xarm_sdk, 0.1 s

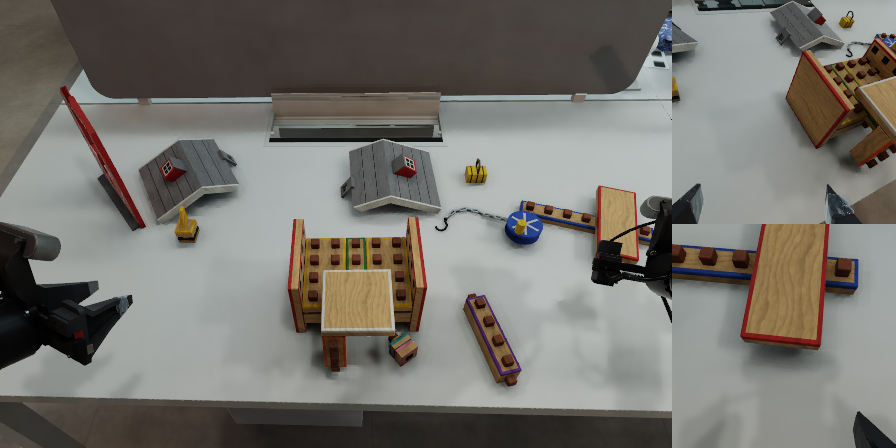R 429 -414 87, 69 -9 -72, -18 -98 -6, 87. L 282 279 240, 72 -50 -48, -45 -86 23, 59. Camera -1 -1 701, 64 4 -77, 2 -100 -3
right.set_servo_cartesian([428.8, -414.4, 86.9, -175.5, -43.9, -13.6])
right.set_gripper_position(846)
left.set_servo_cartesian([282.2, 278.9, 240.0, 154.5, -57.8, -5.6])
left.set_gripper_position(576)

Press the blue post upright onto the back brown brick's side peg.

right.set_servo_cartesian([446.3, -422.3, 76.1, -178.0, -44.9, -15.9])
right.set_gripper_position(848)
left.set_servo_cartesian([269.4, 284.8, 235.0, 159.9, -64.4, -10.9])
left.set_gripper_position(579)
